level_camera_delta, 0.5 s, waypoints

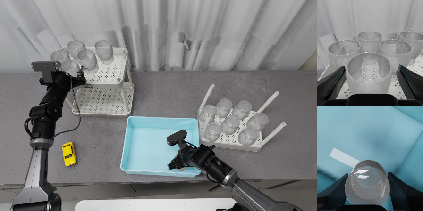R 98 783 220, -13 95 28, 89 -1 46, 61. L -336 541 494, -1 25 97, 100 -1 1, 83. Camera 852, 0 85 52, 100 0 0

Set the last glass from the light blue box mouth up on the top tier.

R499492500500500500491 L515500429487501486501
